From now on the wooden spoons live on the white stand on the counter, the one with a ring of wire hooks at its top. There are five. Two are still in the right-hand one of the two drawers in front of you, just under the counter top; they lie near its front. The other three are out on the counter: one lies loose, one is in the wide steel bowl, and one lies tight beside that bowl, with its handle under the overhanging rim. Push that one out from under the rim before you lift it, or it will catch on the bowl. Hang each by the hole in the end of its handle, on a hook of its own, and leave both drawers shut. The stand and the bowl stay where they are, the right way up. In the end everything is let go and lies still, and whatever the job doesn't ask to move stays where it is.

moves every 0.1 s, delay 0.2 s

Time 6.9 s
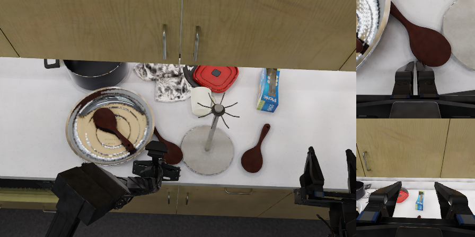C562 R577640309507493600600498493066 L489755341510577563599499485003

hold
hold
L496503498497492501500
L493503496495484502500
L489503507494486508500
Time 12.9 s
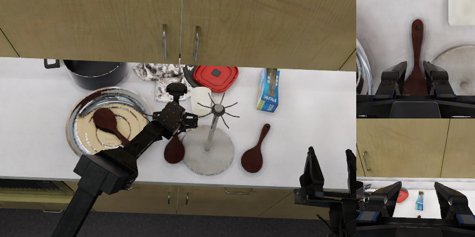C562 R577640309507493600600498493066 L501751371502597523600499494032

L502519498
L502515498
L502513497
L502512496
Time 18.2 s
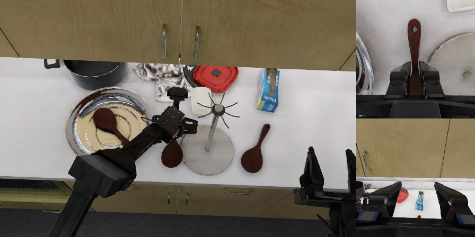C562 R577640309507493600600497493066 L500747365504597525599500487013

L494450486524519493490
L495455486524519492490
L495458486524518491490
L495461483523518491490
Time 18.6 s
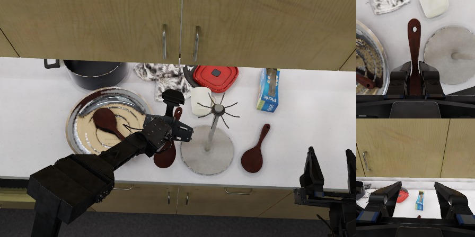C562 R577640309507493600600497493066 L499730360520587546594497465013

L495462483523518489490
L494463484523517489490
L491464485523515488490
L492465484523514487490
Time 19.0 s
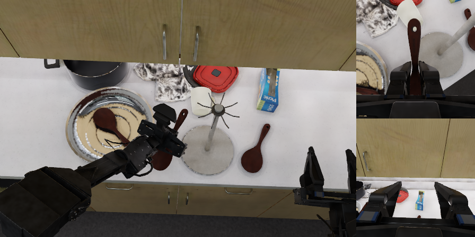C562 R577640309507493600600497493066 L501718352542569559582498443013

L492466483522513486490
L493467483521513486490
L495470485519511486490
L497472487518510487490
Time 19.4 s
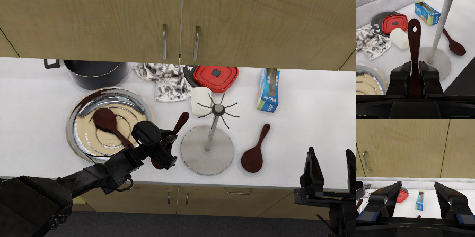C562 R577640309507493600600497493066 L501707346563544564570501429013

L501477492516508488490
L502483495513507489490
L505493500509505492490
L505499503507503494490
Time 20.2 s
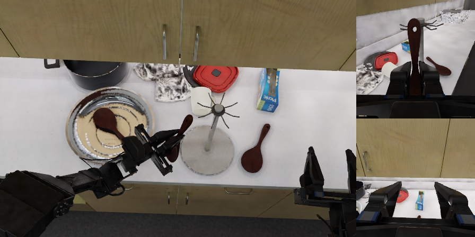C562 R577640309507493600600497493066 L506695341581508558558506418013

L497502503
L496502503
L496503503
L496503503
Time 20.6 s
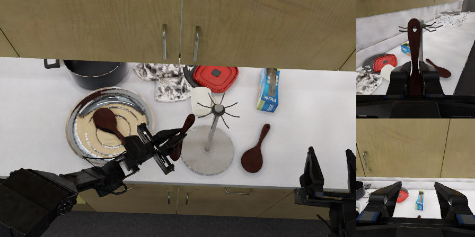C562 R577640309507493600600497493066 L507695342582507557557507418013

L495501503
L496500502
L496501502
L497501501
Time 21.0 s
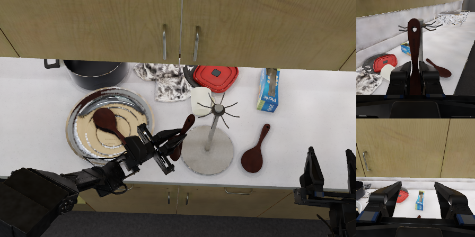C562 R577640309507493600600497493066 L507695342582507557557507418013

hold
hold
hold
L502502501
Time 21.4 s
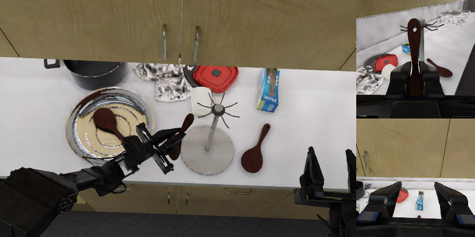C562 R577640309507493600600497493066 L507695342581506558557508418013

L505504502
L507504504
L508502504
L510503503
L510503503
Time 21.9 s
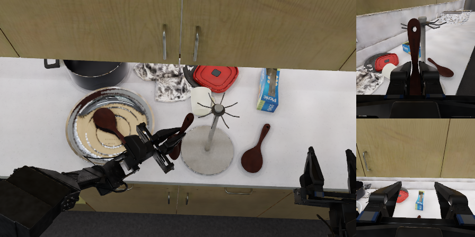C562 R577640309507493600600497493066 L507697344581507558558507419013

L508501502
L505500500
L504499500
L505498499
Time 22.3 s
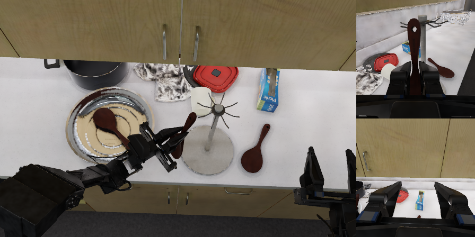C562 R577640309507493600600497493066 L509698345581507558558507419013

L505498499
L504499499
L503499499
hold
hold
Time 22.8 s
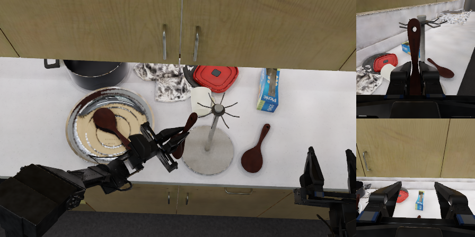C562 R577640309507493600600497493066 L509698345581507558558507419013

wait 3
L503499501
L505499502
L506501502
L507502502
L506504502
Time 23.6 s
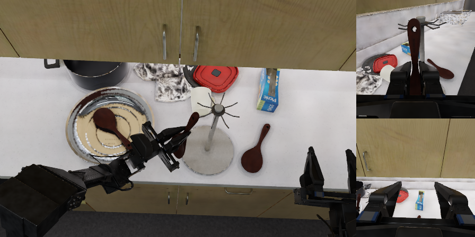C562 R577640309507493600600497493066 L511697345581506558558508419013

L507503503
L504502502
L502502501
hold
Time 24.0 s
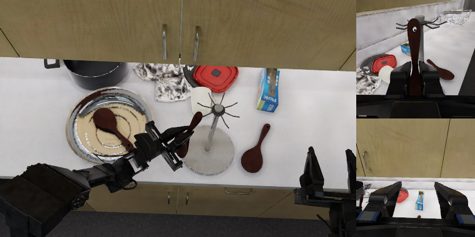C562 R577640309507493600600497493066 L513698346581507558558508419013

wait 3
L504501501502500498490
L506503503503500495490
L509503504504501493490
L509502504505501493490
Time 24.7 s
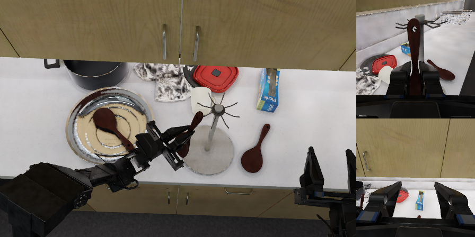C562 R577640309507493600600497493066 L514699346581505558558508419013

L507501504505501494490
L506501504505501494490
L507501504505501494490
L506501504504500494490
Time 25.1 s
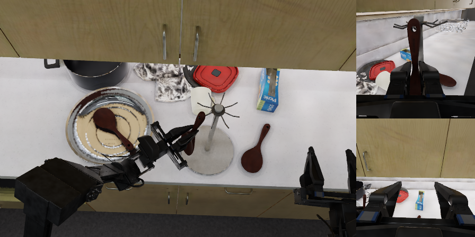C562 R577640309507493600600497493066 L516700348582496557557507419013

L504500502503500496490
L502499500
hold
hold
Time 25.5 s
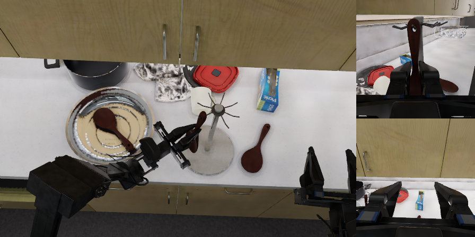C562 R577640309507493600600497493066 L518700349581489557558508419013

hold
L500499499500500499514
hold
hold
L500501499500500500493
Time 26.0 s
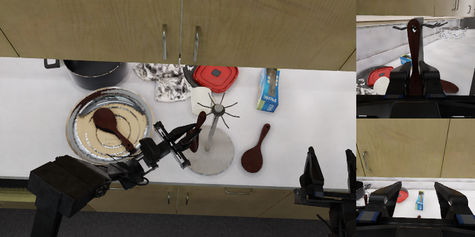C562 R577640309507493600600497493066 L518700349581488557558508419019

L500502499500500500504
L500502499500500500507
L500500500500500500506
hold
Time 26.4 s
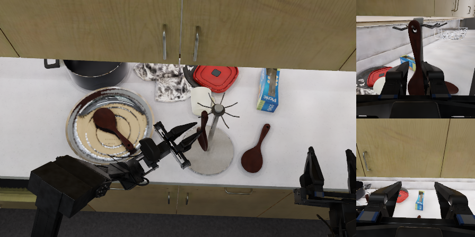C562 R577640309507493600600497493066 L518700349581487557558507419026

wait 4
L496501498
L494500496
L479502488499502502500
L465503482499504502500
L448509485497510504506
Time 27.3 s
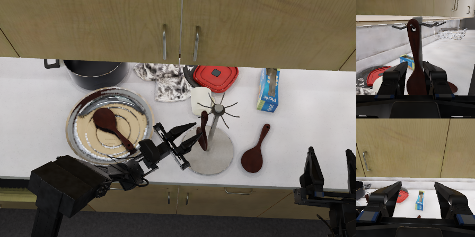C562 R577640309507493600600497493066 L518701347582488556557507418029

L438517489494515506506
L438526496494520510508
L444531499495524512505
L453534502498525515507
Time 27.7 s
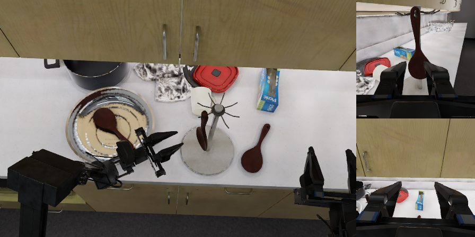C562 R577640309507493600600497493066 L502707342590496544544506410035

L457533504500525518505
L461528508504523520506
L462523511506522522500
L465518513507520523506
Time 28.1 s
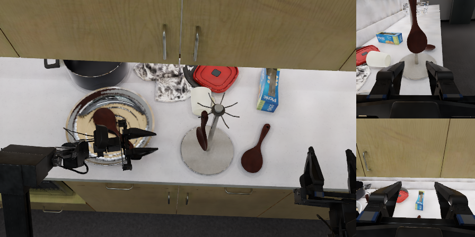C562 R577640309507493600600497493066 L486717344598514516514510402043

L465516515508518524500
L467514517509517525505
L468511519509516525500
L468508521509514525510
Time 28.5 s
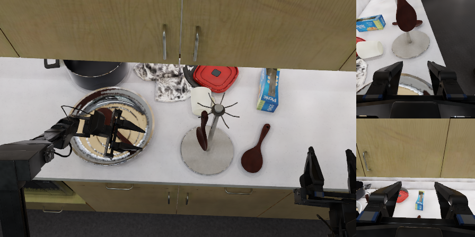C562 R577640309507493600600497493066 L475724348592540493485519403049

L467507522509513526509
L468507522509512527506
L471507523509512527500
L474508522509511527500
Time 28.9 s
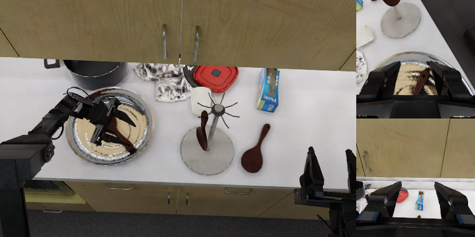C562 R577640309507493600600497493066 L464728354573567484461521410059

L477510521508511526500
L479512520507510524500
L481513520507509523500
L485514517506508520500
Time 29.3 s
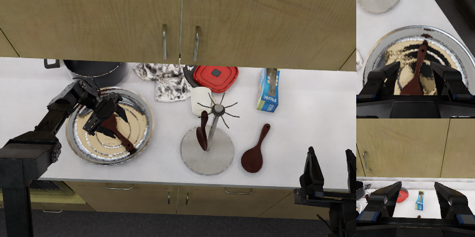C562 R577640309507493600600497493066 L455732360546587482443513419060

L489514516505508517500
L491511514504506513500
L493509512504505511500
L495506509503503508500
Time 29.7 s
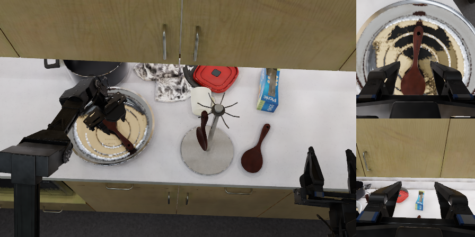C562 R577640309507493600600497493066 L451738365522596483432503427060

L497504508503502505500
L499500507503500503500
L500498506
L500496506
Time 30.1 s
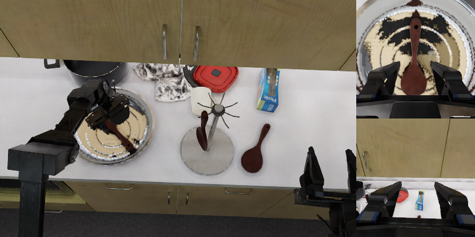C562 R577640309507493600600497493066 L449742366513598484428498430060

L500496505
L500496505
L500496505
L500497504
L500497503
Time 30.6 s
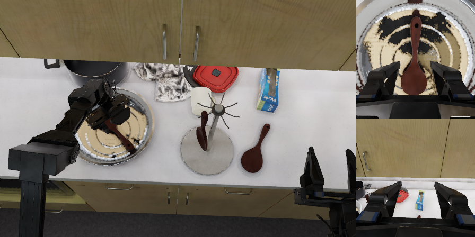C562 R577640309507493600600497493066 L449742366512598485428498430060

L500497503
L499498502
hold
hold
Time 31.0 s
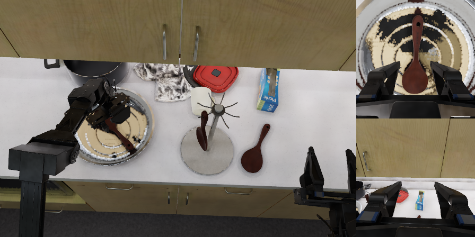C562 R577640309507493600600497493066 L449741367512598486429499430060

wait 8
L500504499500501500494
L500508499500501500494
L500515498500502500483
L500522495499503500486
L500518495499503500492
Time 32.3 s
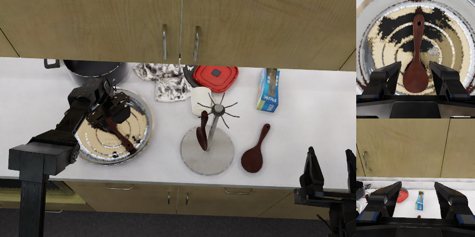C562 R577640309507493600600497493066 L449742368512598487429500430052

L500518494498503500488
L500517494498502500489
L501518494498503500493
L501515495
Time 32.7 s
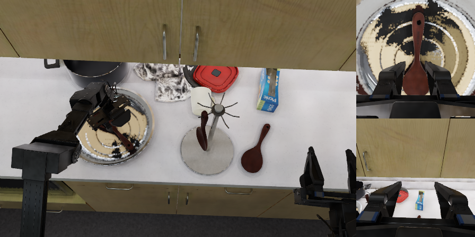C562 R577640309507493600600497493066 L449747368512598487427500431035

L501514495
L502513496
L503513495
L502512495
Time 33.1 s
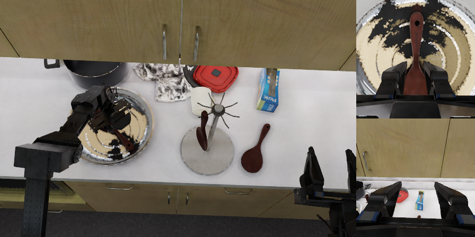C562 R577640309507493600600497493066 L449750367512598487427500432031

L502509496
L502508495
L502506496
L502504496
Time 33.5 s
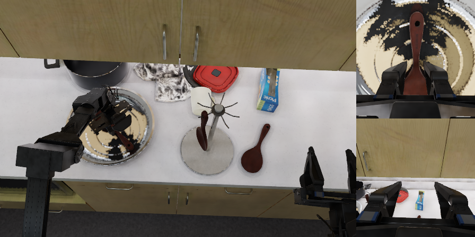C562 R577640309507493600600497493066 L449752367512598487426500432031

L502504496
L501504496
L501504496
L501504496
L500503497
L500502498
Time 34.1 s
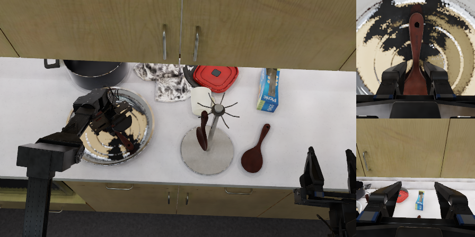C562 R577640309507493600600497493066 L450753367512598486426499433031

hold
hold
hold
hold
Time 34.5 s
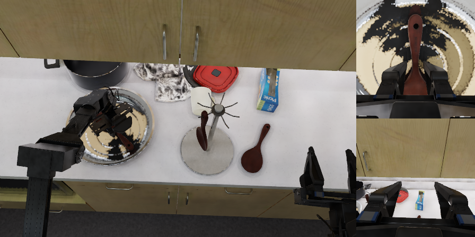C562 R577640309507493600600497493066 L450754366512598486426499433031

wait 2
L500499500500500500490
L500500500500500500490
L500500500500500500474
L499500500500499500479
L500500500500500500487
L500500500500500500487
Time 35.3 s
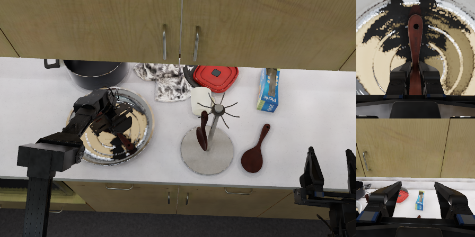C562 R577640309507493600600497493066 L450754366512598486426499433014

L500500500500500500487
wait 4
L500496499
L501493498
L502476494501500500490
L504459490
L513438488503496495490
L521424488503492490490
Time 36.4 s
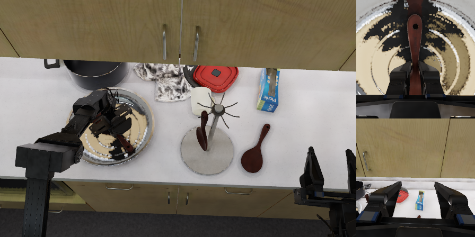C562 R577640309507493600600497493066 L449752363511598484426498433014

L530427487500486484490
L535433488496482479490
L538442490493481477490
L538446492492482476490
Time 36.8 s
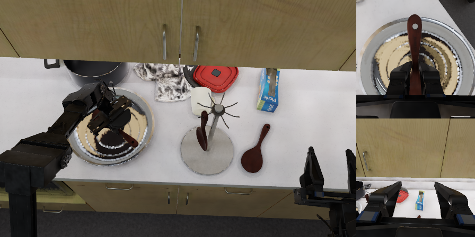C562 R577640309507493600600497493066 L457731358526595485434506425014

L537451497491482475490
L537455500490483474490
L538460505489485474490
L539462509488486474490
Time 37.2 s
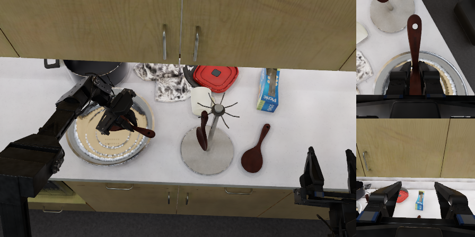C562 R577640309507493600600497493066 L471716354554582482454511412014

L539468514488488473490
L539476517487490473490
L538481517488493475490
L537481516489494476490
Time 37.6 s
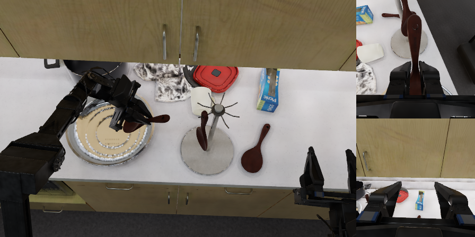C562 R577640309507493600600497493066 L485705355579559481471507404014

L539483513491497479490
L540485511493500481490
L535487507496502485490
L531489505498502488490
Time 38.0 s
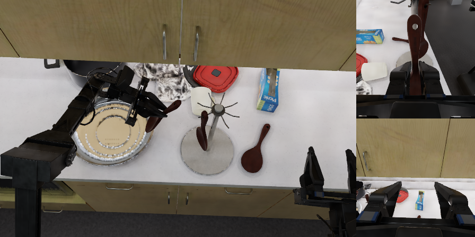C562 R577640309507493600600497493066 L497701360592534480479499402014

L522491504499502492490
L516493503500501494490
L509493502500501496490
L505493502
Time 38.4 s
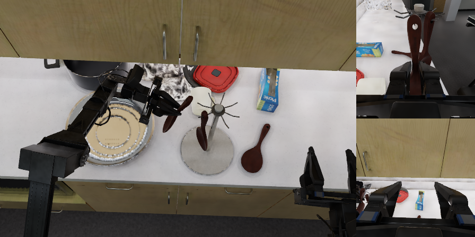C562 R577640309507493600600497493066 L506700361595522476476497403014

L502494502
L502493502
L502493502
L502495502
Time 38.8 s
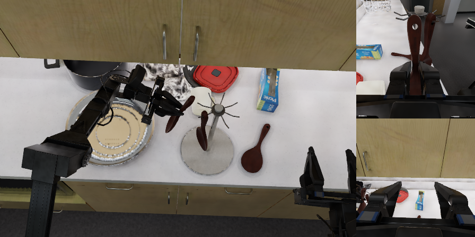C562 R577640309507493600600497493066 L508699361595520476476497403014

L502497501
hold
hold
hold
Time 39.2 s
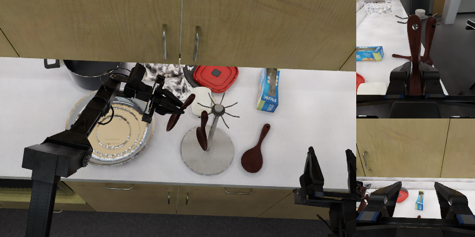C562 R577640309507493600600497493066 L508698361595520476476498403014

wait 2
L502501499
L504502497
L506503496
L505504495
L503503496
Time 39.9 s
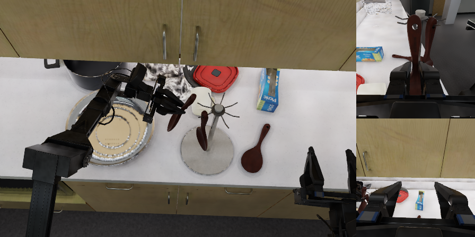C562 R577640309507493600600497493066 L509698361595519476476498403014

L500501498
hold
hold
hold
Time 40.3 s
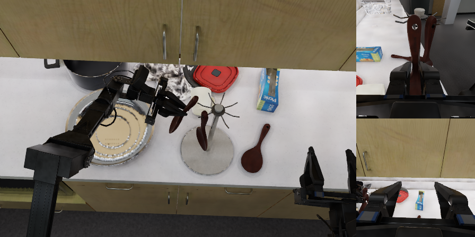C562 R577640309507493600600497493066 L510699360595519475475498403014

hold
L499498500
L499497501
L499497501
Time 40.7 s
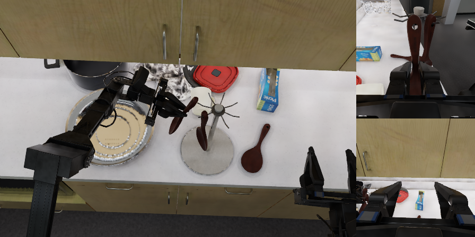C562 R577640309507493600600497493066 L510700360595519475475497403014

L500497501
L499495500
L498494500
L498494500
L498495500
L498497500
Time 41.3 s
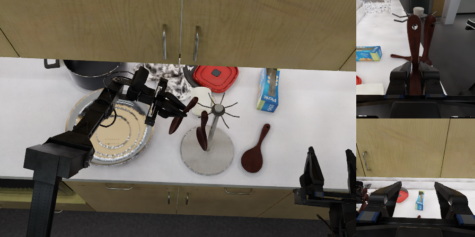C562 R577640309507493600600497493066 L510699359595519475475497403014

L498497500
L498497500
L499496501
L499497501
L499498501
